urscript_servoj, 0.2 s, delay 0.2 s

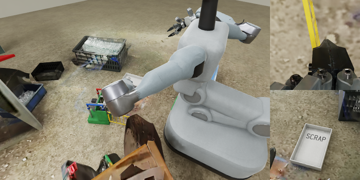R joints -133 51 109 123 51 -33 -52, 303 -437 543, 74 33 -58, 42 -91 1, 101. L joints -18 -30 94 -111 -132 14 -49, 360 261 201, 17 2 -99, 6 -100 -1, 0. Camera -36 773 1090, 34 -62 -71, -88 -48 0
servoj([-2.3160, 0.8884, 1.8978, 2.1443, 0.8951, -0.5775, -0.9127]) # right
rq_move(0) # right
servoj([-0.3141, -0.5217, 1.6404, -1.9417, -2.3068, 0.2436, -0.8479]) # left
rq_move(255) # left

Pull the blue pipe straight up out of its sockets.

servoj([-0.3510, -0.5089, 1.6220, -1.9699, -2.3406, 0.2576, -0.8822]) # left
rq_move(175) # left
